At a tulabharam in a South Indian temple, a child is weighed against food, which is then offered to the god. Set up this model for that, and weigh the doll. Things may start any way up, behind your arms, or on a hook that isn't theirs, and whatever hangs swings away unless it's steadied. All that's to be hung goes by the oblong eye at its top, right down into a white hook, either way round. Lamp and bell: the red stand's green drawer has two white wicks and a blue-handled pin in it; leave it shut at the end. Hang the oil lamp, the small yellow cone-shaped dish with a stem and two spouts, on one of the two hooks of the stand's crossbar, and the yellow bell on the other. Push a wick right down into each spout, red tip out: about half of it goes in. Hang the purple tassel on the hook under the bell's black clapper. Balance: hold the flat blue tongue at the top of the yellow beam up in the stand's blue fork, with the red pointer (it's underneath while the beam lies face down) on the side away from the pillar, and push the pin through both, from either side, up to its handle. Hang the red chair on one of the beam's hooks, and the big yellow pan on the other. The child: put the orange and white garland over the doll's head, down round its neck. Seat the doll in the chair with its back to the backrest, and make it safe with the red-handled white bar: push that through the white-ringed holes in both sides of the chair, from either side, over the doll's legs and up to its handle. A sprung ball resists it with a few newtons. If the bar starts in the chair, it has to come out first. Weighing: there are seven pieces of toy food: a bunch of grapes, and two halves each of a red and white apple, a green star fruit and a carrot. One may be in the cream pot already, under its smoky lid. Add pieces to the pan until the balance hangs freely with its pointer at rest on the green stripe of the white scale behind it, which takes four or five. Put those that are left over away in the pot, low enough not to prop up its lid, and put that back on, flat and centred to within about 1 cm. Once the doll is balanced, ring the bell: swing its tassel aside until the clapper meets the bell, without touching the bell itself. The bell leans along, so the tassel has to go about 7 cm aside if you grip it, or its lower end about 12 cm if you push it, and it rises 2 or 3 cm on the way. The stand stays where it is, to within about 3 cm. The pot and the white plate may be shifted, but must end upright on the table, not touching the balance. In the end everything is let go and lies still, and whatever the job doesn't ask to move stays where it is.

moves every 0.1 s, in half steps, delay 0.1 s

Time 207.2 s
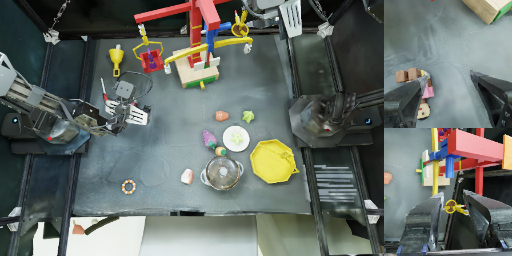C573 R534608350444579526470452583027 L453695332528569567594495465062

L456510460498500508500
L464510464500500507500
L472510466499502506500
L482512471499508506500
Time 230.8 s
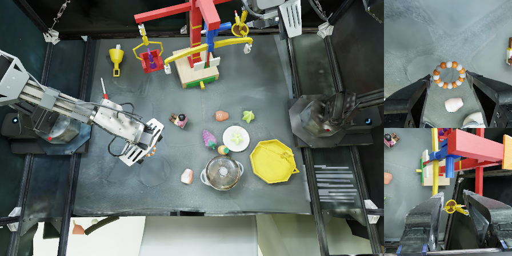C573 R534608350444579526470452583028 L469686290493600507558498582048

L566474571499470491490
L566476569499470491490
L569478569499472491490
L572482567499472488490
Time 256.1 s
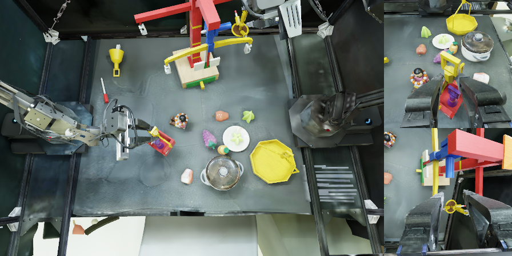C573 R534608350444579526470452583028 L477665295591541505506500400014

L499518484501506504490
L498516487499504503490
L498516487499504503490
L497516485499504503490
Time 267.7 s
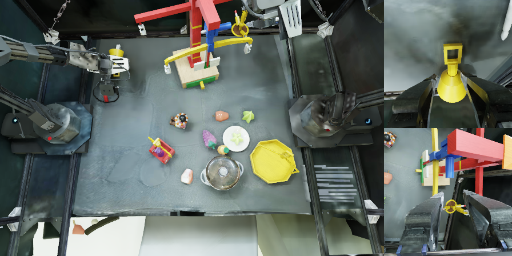C573 R534608350444579526470452583028 L426701382496587549400497496033

L490516500
L491514501
L491516501
L491518501
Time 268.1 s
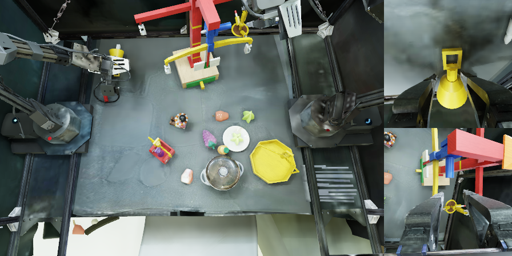C573 R534608350444579526470452583028 L425703383495587549400497496033

L493512500
L494506499
L494502499
L494502499
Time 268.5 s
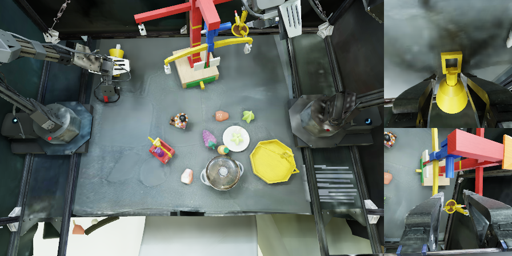C573 R534608350444579526470452583028 L425705383495587549400496497033

L496502498500500500467
L493504497500500500467
L495502496500500500480
L494504495498500501487
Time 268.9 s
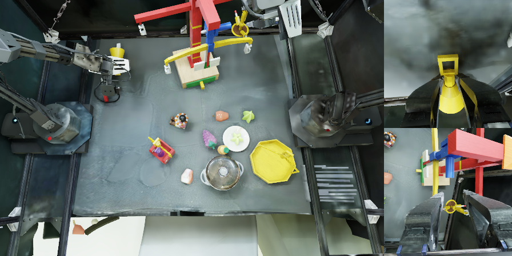C573 R534608350444579526470452583028 L425705384496587549400497497014

L495504496498500501487
L495502496498500501487
L496502498
hold
hold
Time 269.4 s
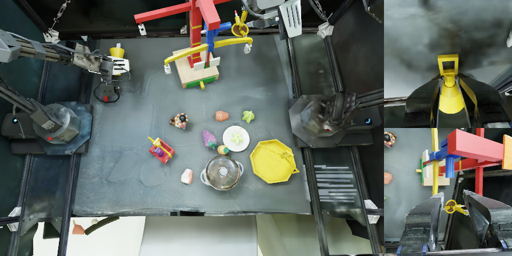C573 R534608350444579526470452583028 L425705384496587549400497497014

hold
hold
L500486500
L501470502501500502490
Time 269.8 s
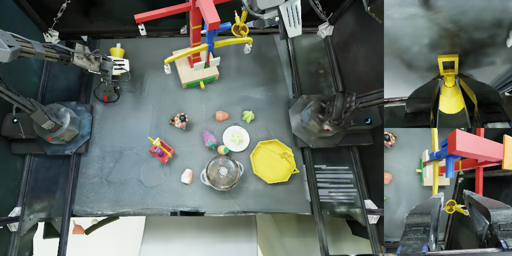C573 R534608350444579526470452583028 L424705383495587548400496497014

L509444496501496494490
L518422490500494486490
L536420475500488471490
L548428465497484461490
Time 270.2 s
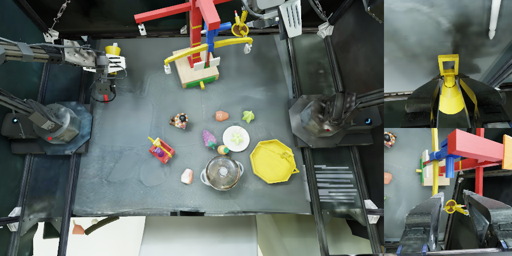C573 R534608350444579526470452583028 L423696380496589546400500492014

L554440456494482456490
L551450451492484457490
L548458450490484456490
L547464451488484457490
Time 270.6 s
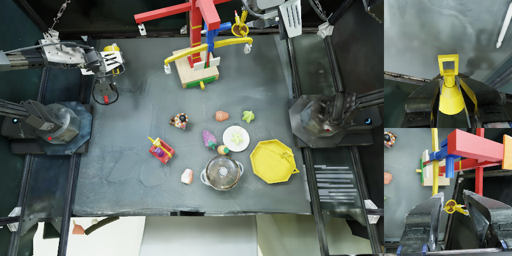C573 R534608350444579526470452583028 L429688372513590541405524479014

L544468455485482460490
L546470457482484459490
L545474462480484460490
L545474467479484459490
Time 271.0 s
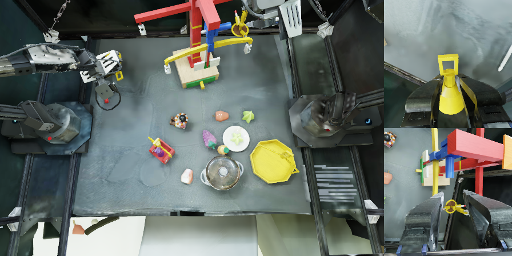C573 R534608350444579526470452583028 L435685363530590533415541466014

L542474473479482459490
L543470481479480459490
L542466491482476459490
L542464498483476458490
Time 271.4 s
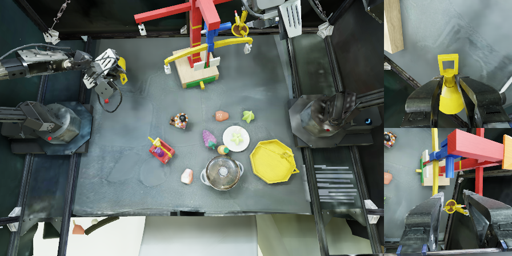C573 R534608350444579526470452583028 L440682359546585525430552451014

L539464505485476460490
L537462511483474461490
L535462515481472462490
L532462515481472462490
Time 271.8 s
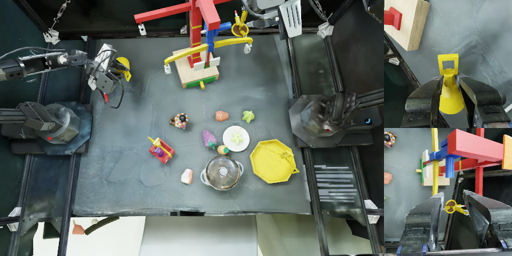C573 R534608350444579526470452583028 L445678359561576523450559436014

L531460513480474463490
L532462512477474463490
L532460512475476464490
L534460511474476465490
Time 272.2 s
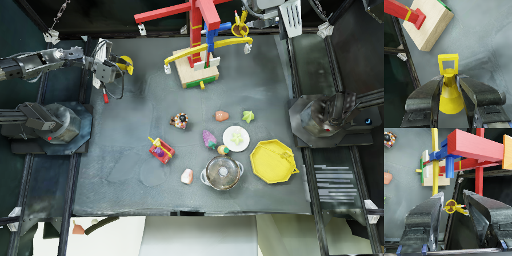C573 R534608350444579526470452583028 L449674360572565524474558423014

L534460511472478463490
L536458510474480465490
L535454512472482463490
L536452514474482462490
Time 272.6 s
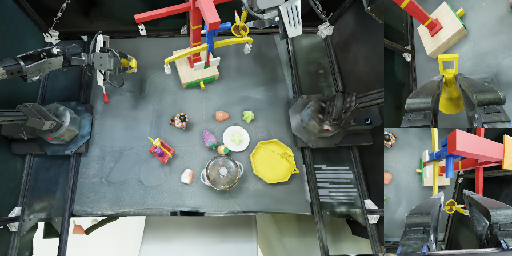C573 R534608350444579526470452583028 L453669361580555524495547412014

L536446517476484461490
L536444517476484461490
L534440521476486461490
L534436521475486459490
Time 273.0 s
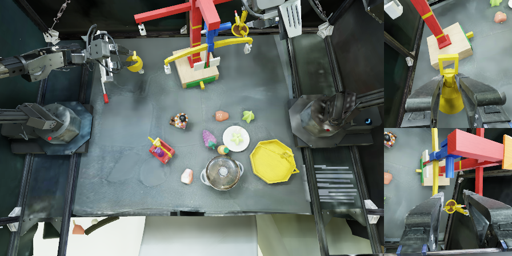C573 R534608350444579526470452583028 L457663362588541525512531406014

L531432525476486458490
L531428525478488457490
L531426527478488457490
L528424530478488457490
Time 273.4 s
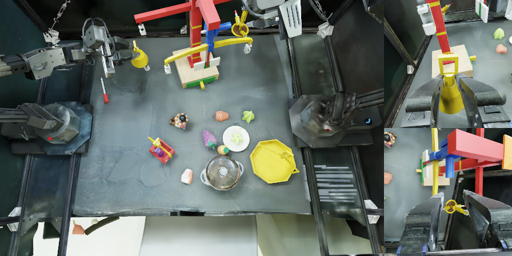C573 R534608350444579526470452583028 L460655365593525528526512404014

L520442523487494470490
L515462514496498483490
L512474507502500492490
L512476507503502493490
